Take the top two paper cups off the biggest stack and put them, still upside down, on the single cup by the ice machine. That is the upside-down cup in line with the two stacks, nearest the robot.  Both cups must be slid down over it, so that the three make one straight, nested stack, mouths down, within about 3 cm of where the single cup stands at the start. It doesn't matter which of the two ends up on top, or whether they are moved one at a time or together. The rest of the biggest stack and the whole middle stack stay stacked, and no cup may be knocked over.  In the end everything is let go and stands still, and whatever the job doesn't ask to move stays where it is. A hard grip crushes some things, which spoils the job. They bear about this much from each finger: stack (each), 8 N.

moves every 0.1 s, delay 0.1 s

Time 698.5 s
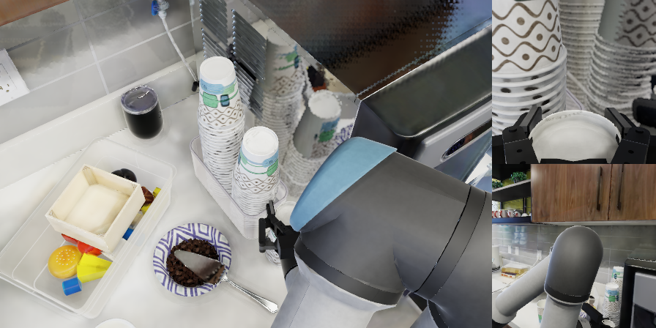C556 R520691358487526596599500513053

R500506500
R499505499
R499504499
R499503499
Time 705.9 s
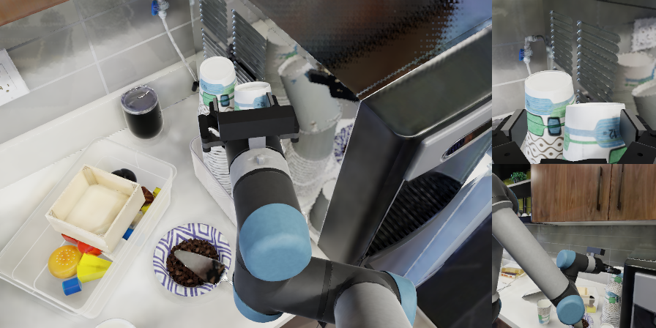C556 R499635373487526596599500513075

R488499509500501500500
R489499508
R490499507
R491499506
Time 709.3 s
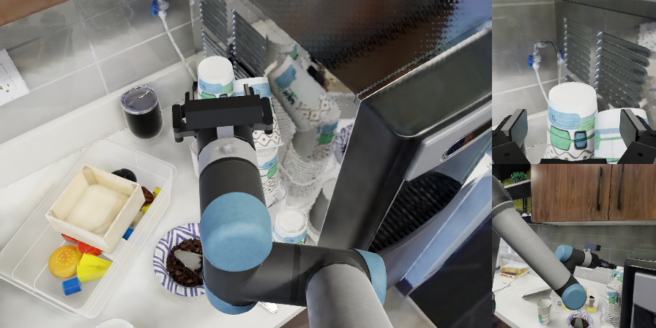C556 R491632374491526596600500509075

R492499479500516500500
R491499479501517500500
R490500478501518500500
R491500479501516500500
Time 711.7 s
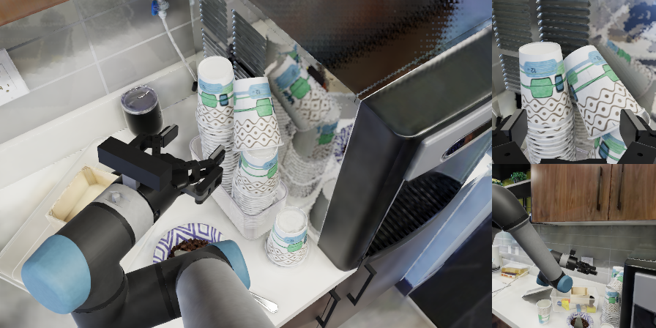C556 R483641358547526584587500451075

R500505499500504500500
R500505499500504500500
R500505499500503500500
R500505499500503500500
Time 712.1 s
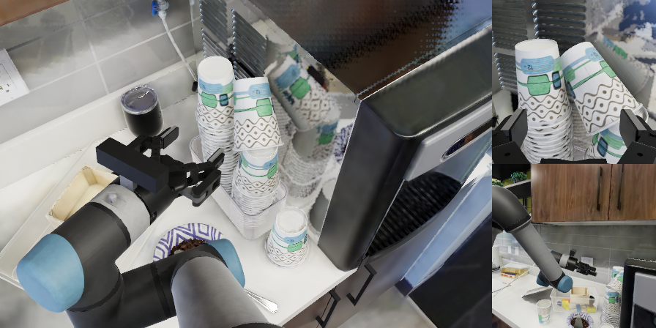C556 R483643358550526583586500448075

R500504499500503500500
R500504499500503500500
R500504499500503500500
R500504499500503500500
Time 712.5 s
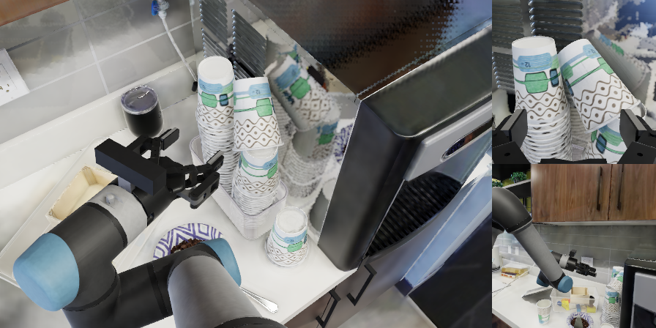C556 R483643357552526581584500446075

R500504499
R500503499
R500502500
hold
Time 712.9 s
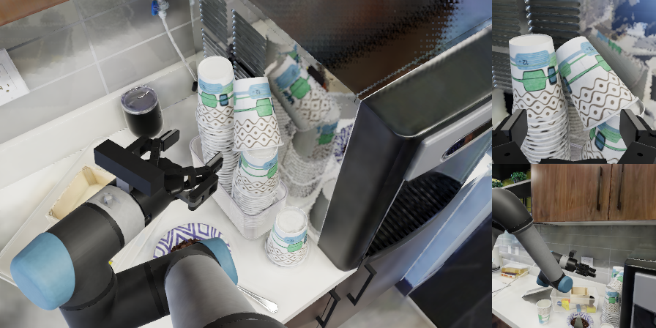C556 R483644357553526580583500445075

hold
hold
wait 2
R502504503495500494460
R503508506489500488460
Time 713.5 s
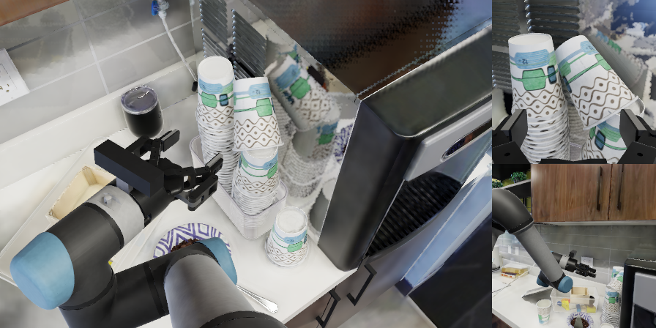C556 R483645357554526580583500444075

R504513508484499482460
R505515510480499478490
R506517511478498476460
R507517512477498476460
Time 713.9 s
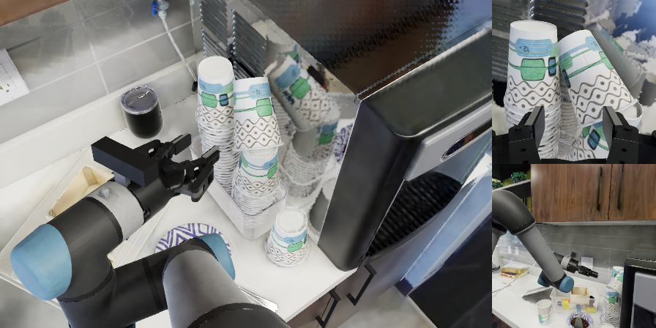C556 R484647359557528577582483446041

R507517513477498475465
R507517513477499475466
R507517513477499475477
R507518513477499475491
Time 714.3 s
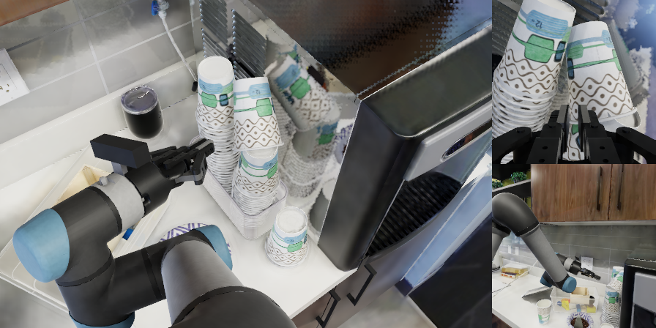C556 R485651362562531572577457453006

R507518513477499475500
R507518513477498475500
R507517513476498475500
R507517512477498476499
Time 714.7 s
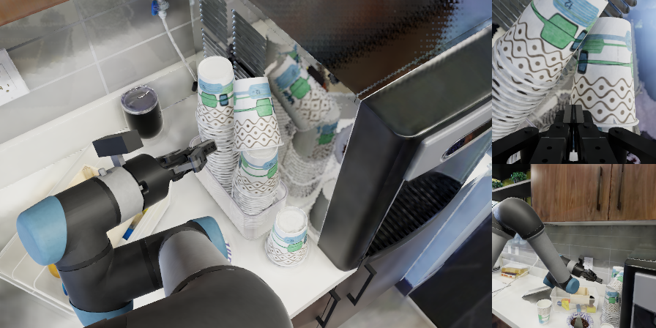C556 R487656365567531567566434464001

R506513510482499481499
R506512509483499482499
R506511509484499484499
R505511508485499485499
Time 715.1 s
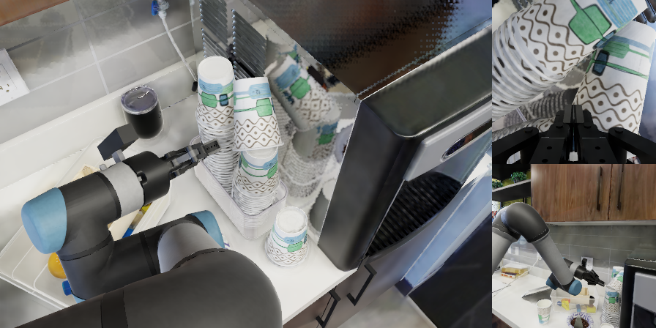C556 R488659367572530563553419478001

R505510508486499485499
R505510507487499485499
R505509507487500486499
R504509506488500487499
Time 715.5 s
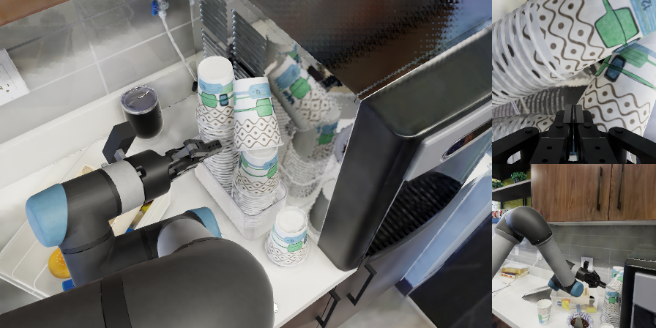C556 R489662369575528560543410489001

R504508506489500488499
R504507506490500490499
R504507505491499490499
R503506505492499491499
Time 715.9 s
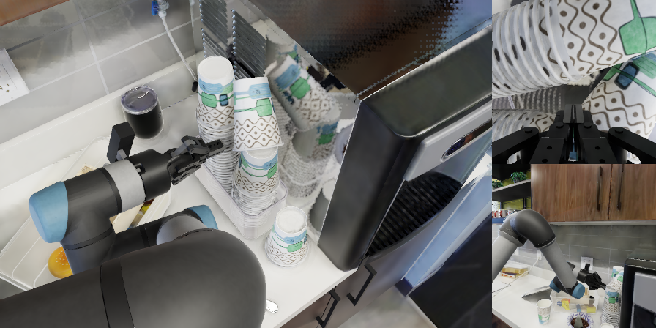C556 R489664371577526558534406497001

R503505504493499492499
R503505504493500493499
R503504503494500494499
R503503503495500495499
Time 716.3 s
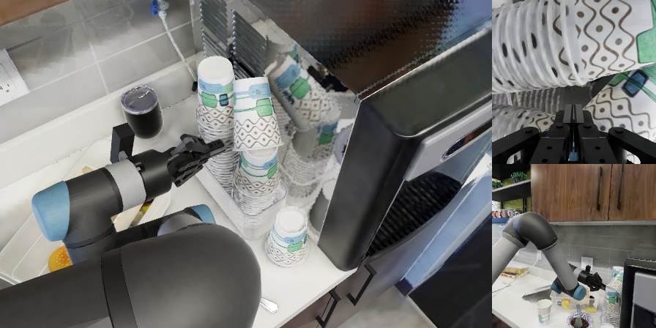C556 R490665372578524557527404504001

R503503503495500495499
R502503503496500495499
R502503503496500495499
R502503503496500495499
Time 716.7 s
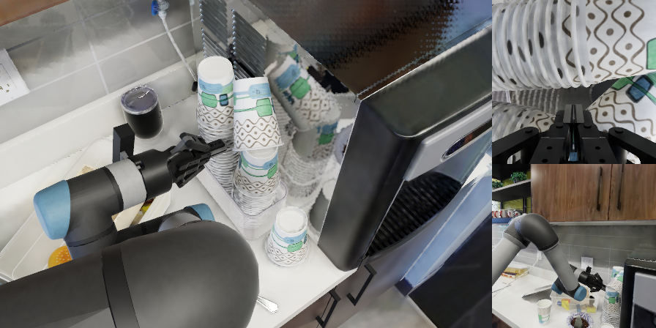C556 R490666372579523556523403508001

R502503502496500495499
R503503502496500495499
R503503502496500496499
R503503503496500496499
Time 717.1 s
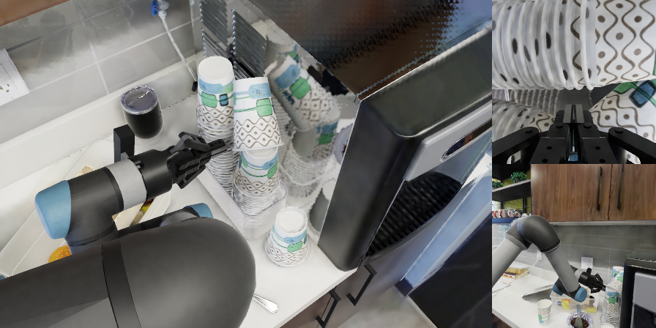C556 R490667373580522555519402511001

R503503503495500496499
R502503503496500496499
R502502502497500497499
R502501501498500498499
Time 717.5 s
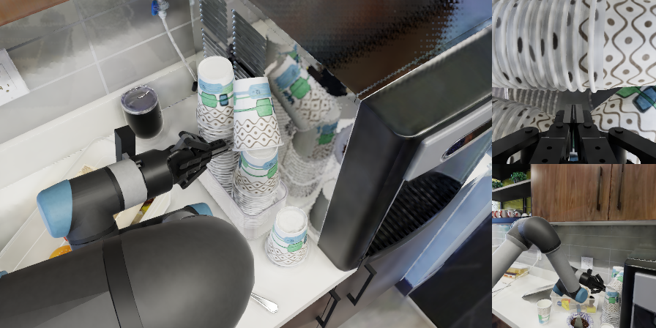C556 R491667373581521555516402515001

hold
hold
hold
hold
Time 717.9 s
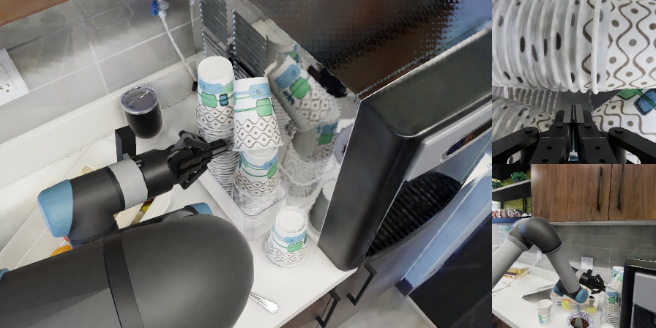C556 R491668374581521555515402516001

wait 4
R504502503
R509504505
R512505506
R515506509
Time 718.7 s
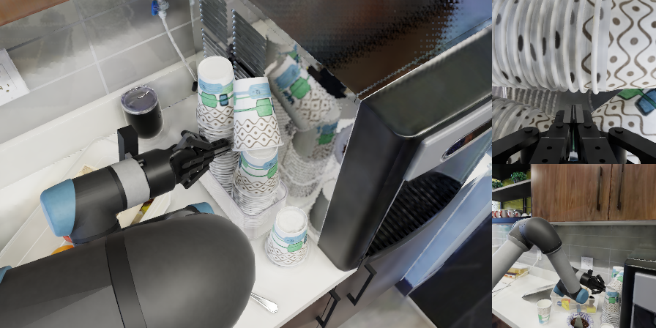C556 R492668374581521554515402516001

R516505510
R517505511
R516504512
R515504511
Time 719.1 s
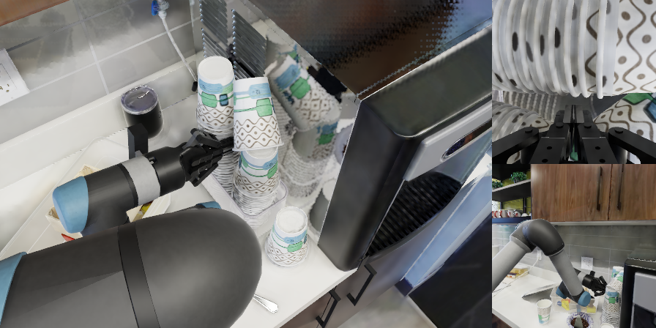C556 R496669376581521554515402516001

R513503510
R510497508
R507490506
R505487504
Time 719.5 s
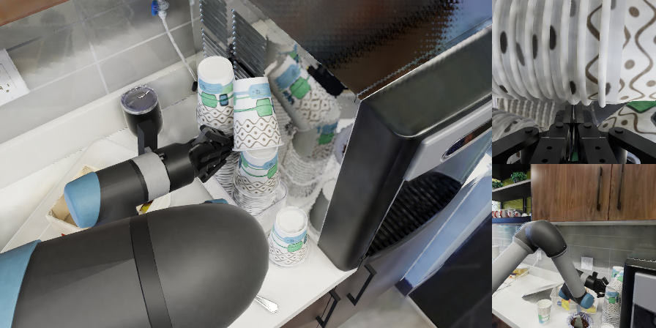C556 R499670378581521554515402516001

R504483504
R504480503
R504479504
R505479504
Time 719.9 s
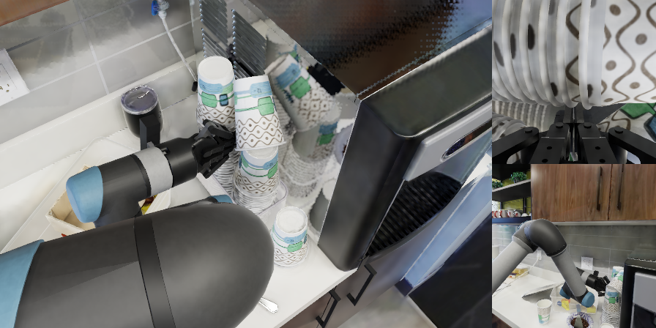C556 R501667379581521554515402516001

R504483503
R503487502
R501491501
R500493501
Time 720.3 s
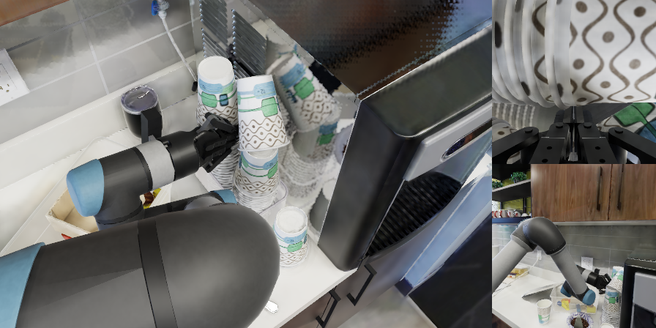C556 R502664380581521554515402516001

R500495501
R500497500
hold
hold
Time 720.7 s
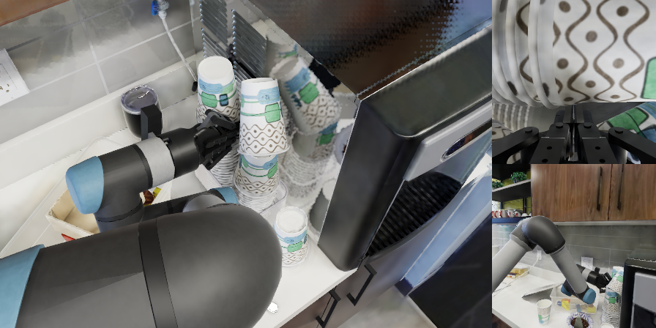C556 R502662380581521554515402516001

hold
hold
hold
hold
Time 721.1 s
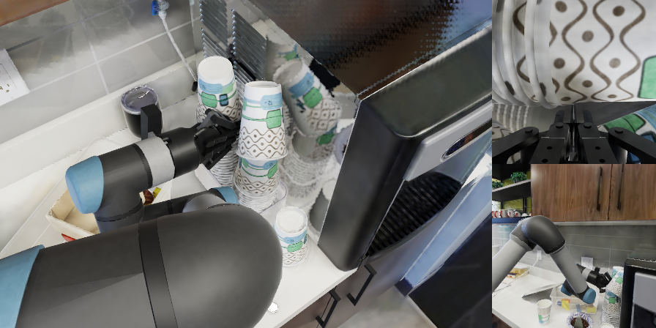C556 R502662380581521555515402516001

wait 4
R499501498
R498500496
R497499494
R497498493
R496497493
R496496493
R496496493
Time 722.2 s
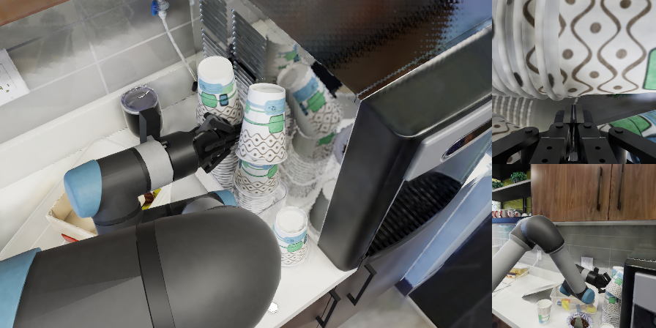C556 R501662378581521554515402516001

R496495494
R497495494
R497495495
R498496496
